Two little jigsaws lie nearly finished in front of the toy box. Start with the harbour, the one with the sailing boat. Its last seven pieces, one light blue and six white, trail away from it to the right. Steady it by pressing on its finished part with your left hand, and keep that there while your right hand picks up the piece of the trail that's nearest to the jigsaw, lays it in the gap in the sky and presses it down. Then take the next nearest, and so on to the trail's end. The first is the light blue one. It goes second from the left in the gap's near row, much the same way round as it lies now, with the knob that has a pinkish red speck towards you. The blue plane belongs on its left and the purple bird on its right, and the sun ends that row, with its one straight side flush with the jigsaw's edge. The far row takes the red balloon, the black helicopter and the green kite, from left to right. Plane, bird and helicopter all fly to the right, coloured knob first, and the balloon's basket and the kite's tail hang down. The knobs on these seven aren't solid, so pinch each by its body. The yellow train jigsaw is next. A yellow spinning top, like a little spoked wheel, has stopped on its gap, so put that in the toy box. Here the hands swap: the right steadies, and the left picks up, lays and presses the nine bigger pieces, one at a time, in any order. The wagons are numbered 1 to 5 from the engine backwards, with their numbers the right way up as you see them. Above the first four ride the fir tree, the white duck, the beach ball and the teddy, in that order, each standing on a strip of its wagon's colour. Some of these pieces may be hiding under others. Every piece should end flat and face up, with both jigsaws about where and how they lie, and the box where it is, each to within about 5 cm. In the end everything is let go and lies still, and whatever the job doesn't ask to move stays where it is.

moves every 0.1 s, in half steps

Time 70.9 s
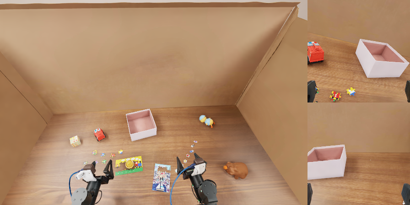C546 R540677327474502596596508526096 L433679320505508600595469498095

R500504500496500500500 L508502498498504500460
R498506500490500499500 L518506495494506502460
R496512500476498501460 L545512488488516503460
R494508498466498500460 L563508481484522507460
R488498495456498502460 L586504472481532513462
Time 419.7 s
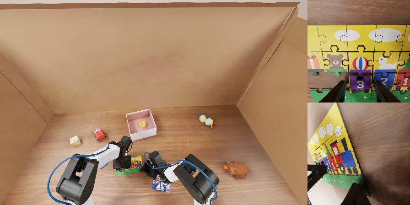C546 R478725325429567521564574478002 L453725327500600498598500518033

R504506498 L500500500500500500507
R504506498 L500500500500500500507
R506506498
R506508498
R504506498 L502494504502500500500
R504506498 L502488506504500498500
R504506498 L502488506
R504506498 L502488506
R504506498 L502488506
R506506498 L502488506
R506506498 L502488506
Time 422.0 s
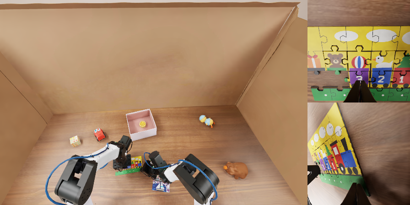C546 R478725325429567521564574478002 L453723328500600500598500518002

R506506498
R504506498
R504506498 L500504502
R506506498 L500508502
R504506498 L498512498498500500500
R504506498 L498514498496500502500
R506506498 L498518496494500502500
R504506498 L498522494492500502500
R504506498 L498526492492500502500
R504506498 L498526492492500504500
R506506498 L498524492492500502500
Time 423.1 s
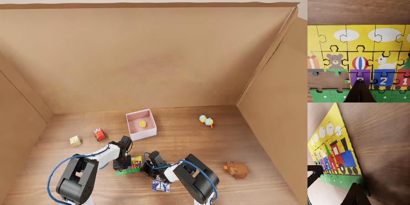C546 R478725325429567521564574478002 L453725327500600498598501518002

R506506498 L496522494494500502500
R504506498 L498518496
R504506498 L498518496
R506506498 L498518496
R506506498 L498518496
R504506498 L502498502502500500500
R504506498 L503482510508500496500
R504506498 L503474514510500497500
R504506498 L505468516514500497500
R504506498 L505468516512500497500
R506506498 L505472514512500497500
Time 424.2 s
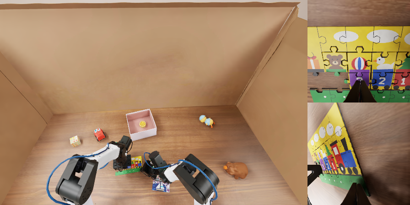C546 R478725325429567521564574478002 L453724328500600499598500518002

R506508498 L503478510508500496500
R504506498 L503480510508500496500
R504506498 L503480510508500496500
R504506498 L503480510508500496500
R506506498 L504482508508500498500
R506506498 L502490504
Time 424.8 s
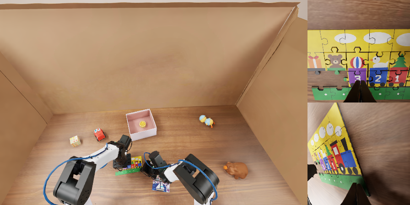C546 R478725325429567521564574478002 L453722329501600502598498518002

R504506498
R504506498
R506506498
R506506498
R504506498
R506506498 L494490500
R506506498 L490480499498502500500
R504508498 L466468508498508502538
R504506498 L441460521498514502538
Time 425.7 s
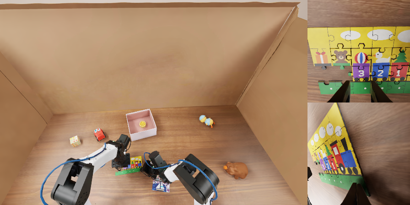C546 R478725325429567521564574478002 L451719329501600502598499517031

R506508498 L442462529502516502518
R504506498 L438470529502522500500
R506506498 L431480526498524502500
R506506498 L416482528498526502500
R506508498 L439490523498524502500
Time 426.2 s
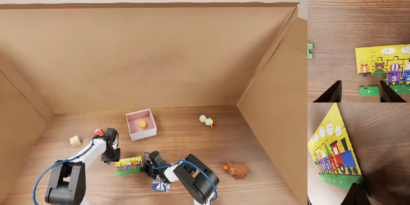C546 R478725325429567521564574478002 L437713335501600503600499510040

R504506498 L437504517494526502500
R504506498 L433514515492526502500
R504506498 L425520516490524501500
R506506498 L439518511492524502500
R506506498 L454522508492522500500
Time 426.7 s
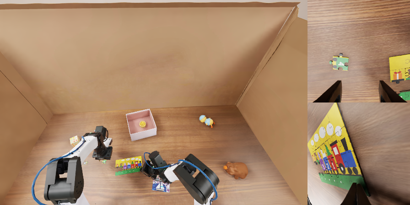C546 R478725325429567521564574478002 L424714338500600502600500499040

R504506498 L460524502492520500500
R506508498 L464528500492518500500
R506506498 L470526502494516500500
R504506498 L476522505496514500500
R504506498 L478522503494510500500
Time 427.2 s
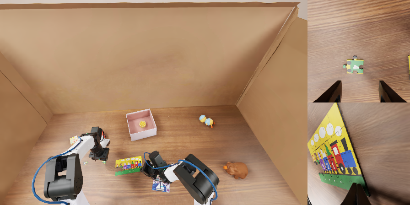C546 R478725325429567521564574478002 L419717337500600500600500490040

R504506498 L482524501494506500500
R504506498 L486528499
R504506498 L488528499
R504506498 L490528493
R504506498 L491526487492500500500
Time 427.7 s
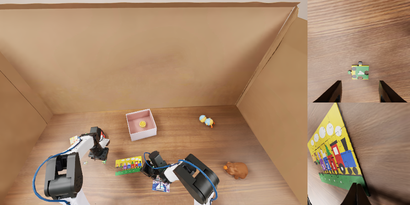C546 R478725325429567521564574478002 L418718339500600502599500489040

R506506498 L493526486492500498500
R504506498 L493526484490500497500
R504506498 L495526484490502497500
R504506498 L495526484490502499500
R506506498 L497520484492502500500
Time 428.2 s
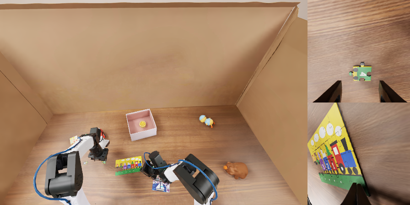C546 R478725325429567521564574478002 L417720338500600500599500489040

R506506498 L499512490
R504506498 L498504498
R506506498
R506506498
R506506498
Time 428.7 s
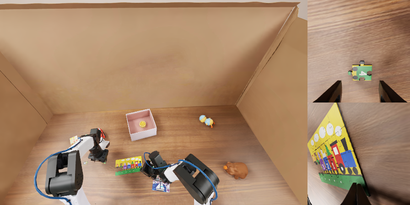C546 R478725325429567521564574478002 L417721337501600498599499488040

R504506498
R504506498
R506506498 L500508502
R506506498 L500514502
R504506498 L500518496
R504506498 L500518492
R506508498 L500516492
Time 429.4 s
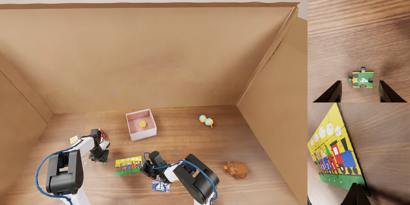C546 R478725325429567521564574478002 L417723338500600499599500488040

R506506498 L500514494
R506506498 L500512494
R504506498 L500508494
R504506498 L500508494
R504506498 L500510494
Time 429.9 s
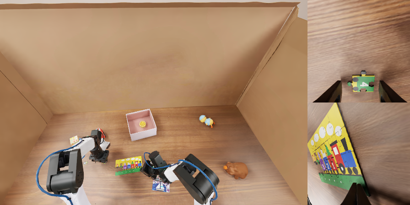C546 R478725325429567521564574478002 L417725338500600499599500488040

R506506498 L500512492496500500500
R506506498 L500510492
R504506498 L500508492
R504506498 L500506494
R504506498 L500506494
R504506498 L500506494
R504506498 L500506494
R506506498 L500506494
R504506498 L500506494
R504506498 L500506494
R506506498 L500506494
R506506498 L500506494
R504506498 L500506494
R504506498 L500506494
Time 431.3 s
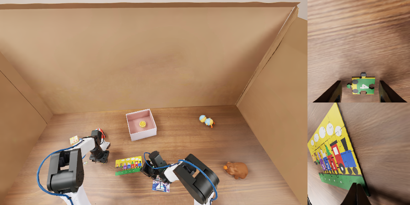C546 R478725325429567521564574478002 L417726337500600499599499488040

R506508498 L500506494496500500486
R506506498 L500506494496500500486
R504506498 L502506494498500498493
R504506498 L502506494
R506506498 L502506494
R506506498 L502504494
R504506498 L500492500502500500500
R506506498 L500478506506500500500
R506508498 L502468504506490500500
R504506498 L508458502506482500500
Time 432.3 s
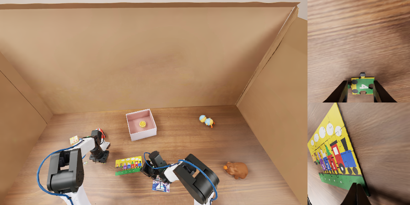C546 R478725325429567521564574478002 L417726337500600498599499489028

R506508498 L520448499506450498500
R506508498 L530438502508420498500
R504506498 L542438502510398499500
R506506498 L554444501510388497500
R506506498 L560452495508382496500
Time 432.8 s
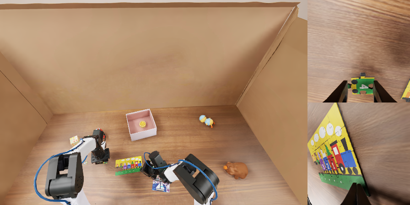C546 R478725325429567521564574478002 L421721334501600497593500537028

R506506498 L563456491504378494500
R504506498 L565460489504376494500
R506506498 L565462489504374494500
R504508498 L567464487502374494500
R504506498 L567468487500374494500
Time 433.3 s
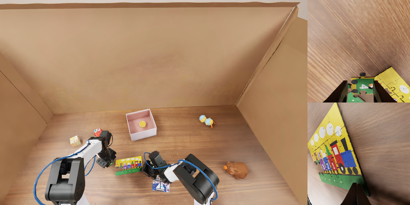C546 R478725325429567521564574478002 L431719331503600496552502585028

R504506498 L567472485500376496500
R506506498 L565474483498380496500
R504506498 L557476487500406496500
R504506498 L548478493502432496500
R504506498 L536486496504458500500
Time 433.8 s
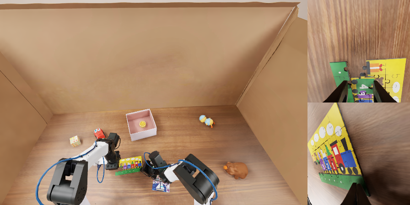C546 R478725325429567521564574478002 L441719326505600494490507599028

R504506498 L528494501508476500500
R506506498 L522496503508486502500
R506506498 L518494505508492500500
R506506498 L516490505508496502500
R506508498 L512490505506496502500
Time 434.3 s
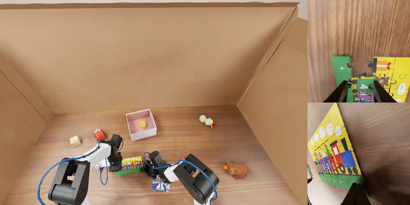C546 R478725325429567521564574478002 L444721325505600495483506598028

R506506498 L510488507506498502500
R506506498 L508486508506498502500
R504506498 L508488506506498502500
R504506498 L508486508506498502500
R506508498 L506488508506500500500
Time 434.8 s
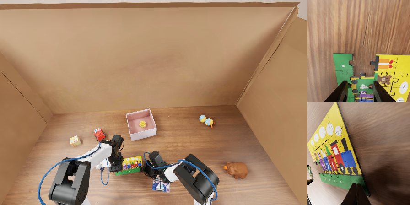C546 R478725325429567521564574478002 L445721325505600495482506598028

R504506498 L504488508506500500500
R506508498 L502488508506500500500
R506506498 L502488508506500500500
R506506498 L502490506
R506508498 L502494504
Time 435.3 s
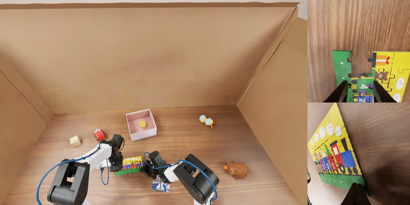C546 R478725325429567521564574478002 L445720326504600497482504598028

R506506498 L500498504
R506506498
R504506498
R504506498 L502506502500502500500
R506506498 L504512500502506502500
R506506498 L504516498
R506508498 L505522490498504504500
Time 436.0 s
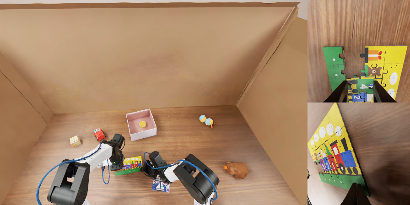C546 R478725325429567521564574478002 L446720328504600501483500599028

R504506498 L501526484494502504500
R504506498 L501528480492502506500
R506506498 L499530480492500506500
R506508498 L499532478492500506500
R506506498 L495532478490500505500
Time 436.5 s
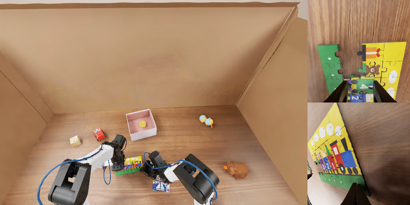C546 R478725325429567521564574478002 L447721329503600503485497599027

R506506498 L495530476488500503500
R506506498 L495528478490500503500
R504506498 L497526480490500503500
R504506498 L497526478490500503500
R506506498 L497524480490500503500
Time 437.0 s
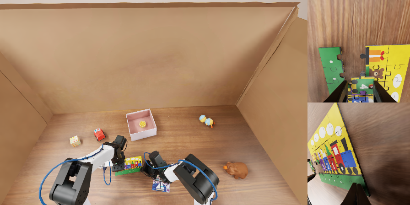C546 R478725325429567521564574478002 L447723327502600501485499599027

R506506498 L497518482492500502500
R504506498 L498510492
R506506498 L498504496
R506506498 L500504498
R504506498
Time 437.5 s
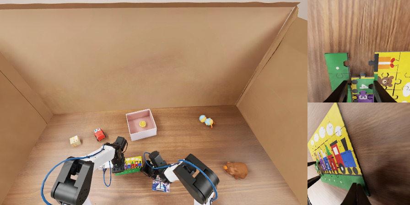C546 R478725325429567521564574478002 L447725326501600499485501599027

R504506498
R506508498
R506508498
R506508498
R504506498
R506506498
R506506498 L498490504498500498500
R504506498 L494480508498500496500
R504506498 L493468510498500494500
R506508498 L491458516501500490500
R506506498 L497462520507500490500
R506506498 L501468518509502490500
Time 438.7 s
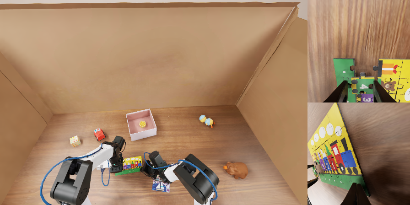C546 R478725325429567521564574478002 L445723324501600494484506599027

R504506498 L507476516510502495500
R504506498 L507486516508502496500
R506506498 L507492512508500498500
R504506498 L509496511506500498500
R504506498 L510500507
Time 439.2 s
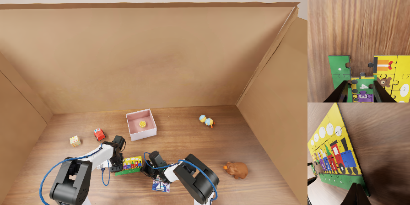C546 R478725325429567521564574478002 L445723326502600497484503599027

R506506498 L508504500504500500500
R506508498 L508506498
R504506498 L506506498
R506506498 L504504500
R506506498 L502504500500500502500
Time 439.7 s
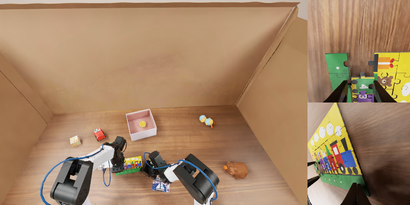C546 R478725325429567521564574478002 L446724326502600498485502599027

R506508498 L500504498
R504506498
R504506498
R506508498
R506506498
R506508498
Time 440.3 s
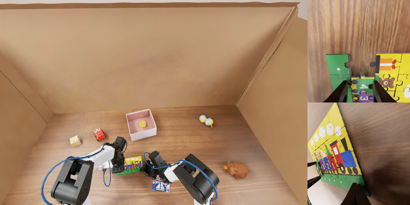C546 R478725325429567521564574478002 L446725326502600498485502599027

R504506498
R506508498
R506506498
R506506498
R506508498
R506506498
R506506498
R506508498
R504506498
R504506498 L500490506
R506506498 L497480510500500496500
R506508498 L493470510
R504506498 L491458514502500492500
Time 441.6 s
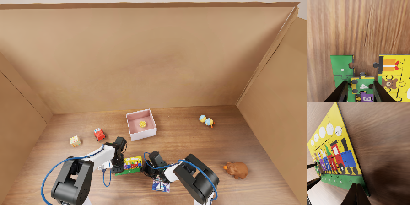C546 R478725325429567521564574478002 L446724324501600496485504599027

R506508498 L495462516505500490500
R506506498 L497466520509500490500
R506508498 L505476518508502492500
R506506498 L507484516508502494500
R506506498 L507490516508502496500
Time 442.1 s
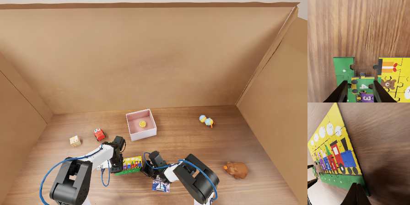C546 R478725325429567521564574478002 L445723325501600495484505599027

R504506498 L509496513506502498500
R506508498 L510500509506500498500
R506506498 L510504505
R506508498 L506506498
R504506498 L502506496
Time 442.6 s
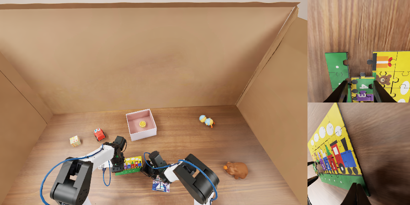C546 R478725325429567521564574478002 L446724326502600499485501599027

R504506498 L502506496
R506508498 L502506498500500502500
R506506498 L500506498
R506506498 L500504498
R504506498 L498504496
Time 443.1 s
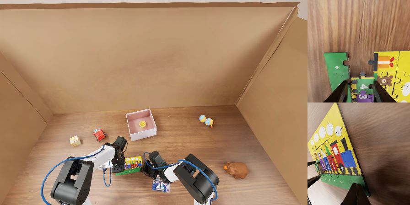C546 R478725325429567521564574478002 L447724326501600499485501599027

R506508498
R506506498
R506508498
R506508498
R506506498
R506508498
R506508498
R504506498
R506508498
R506508498
R506508498
R506506498
R504506498 L500500500500500500507
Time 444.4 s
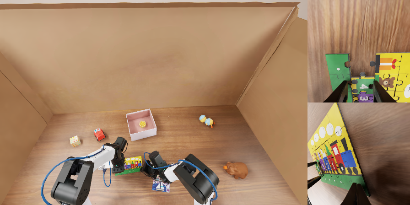C546 R478725325429567521564574478002 L447725326501600499485501599029

R506508498 L500500500500500500507
R506506498
R506508498
R504506498 L502494504
R506508498 L502488506504500498500
R506508498 L502488506
R506508498 L502488506
R506506498 L502488506
R506508498 L502488506
R506506498 L502488506
R504506498 L502488506
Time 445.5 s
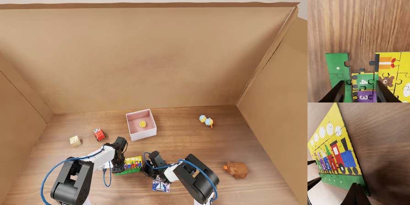C546 R478725325429567521564574478002 L447724326501600499485501599034

R504506498 L502490504
R506508498 L500494504
R506508498
R504506498
R506506498
R506506498 L502498502
R504506498 L502498502
R506506498
R506506498
R504506498
R504506498
R506506498
R506508498 L502498502500500500472
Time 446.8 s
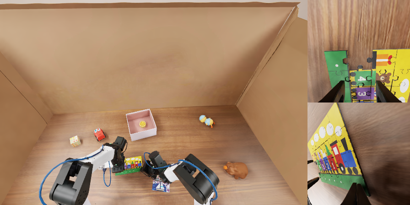C546 R478725325429567521564574478002 L447723326501600501485500599025

R504506498 L502500502500500500472
R506506498 L502500504502500500489
R506506498
R506508498
R506506498
R506506498 L498504500
R506506498 L498508502498498500500
R506506498 L496512500496498502500
R506506498 L498514498
R504506498 L498520494492500502500
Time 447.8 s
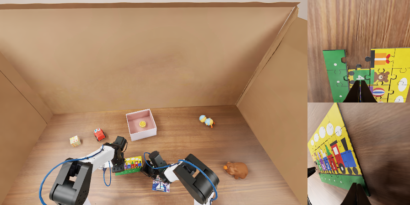C546 R478725325429567521564574478002 L447723327501600501485499599003

R504506498 L496524492490500501500
R506506498 L497526490490500501500
R506506498 L497526490490500501500
R506506498 L497522490492500502500
R506506500 L497522490492500502500
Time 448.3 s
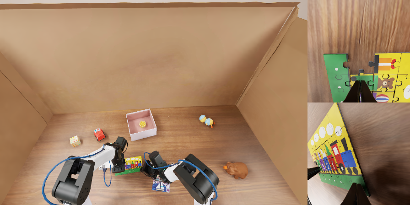C546 R478725325429567521564574478002 L447725326501600498485502599003

R504506498 L498518492492500502500
R504506498 L498518492492500502500
R506506498 L498516494494500502500
R506506498 L498516494
R506506498 L500498500502500500500
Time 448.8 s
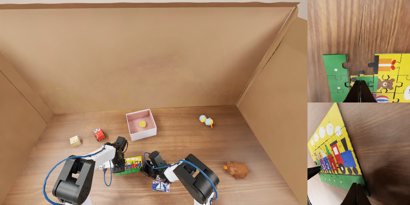C546 R478725325429567521564574478002 L447725326501600498485502599003

R506506498 L502480508508500498500
R504506498 L501474510510500497500
R504506498 L503468514514500497500
R506506498 L503470512512500497500
R506508498 L501476510510500499500
R504506498 L502484506508500498500
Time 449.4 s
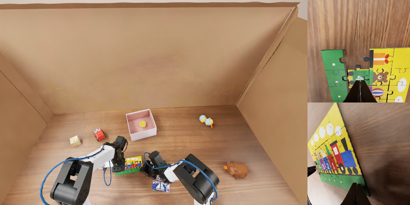C546 R478725325429567521564574478002 L447723327501600501485500599003

R506506498 L502484506506500498500
R506506498 L500484506506500498500
R506506498 L502484506506500498500
R506508498 L502486506506500498500
R506506498 L500492502
R506506498
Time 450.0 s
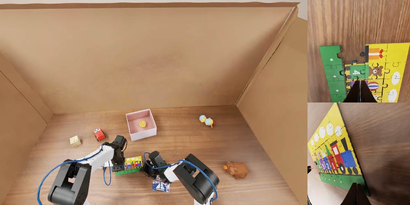C546 R478725325429567521564574478002 L447721328502600504485497599003

R504506498
R504506500
R506508498
R504506498
R506506498
R506508498
R506506498 L498502496
R506506498 L498502496
R506506498 L498502496
R504506498
R506508498
R506506498
R506506498 L494492502
R504506498 L488482503500498500500
R504506498 L462472508500496502532
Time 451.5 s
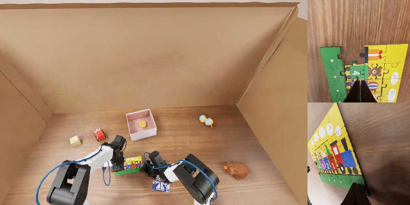C546 R478725325429567521564574478002 L446720328502600504484497599011

R506506498 L439464517500494502532
R506506498 L443466523502496502515
R504506498 L440468531504498500500
R506506498 L432472531502498502500
R506508498 L418472532502496502500
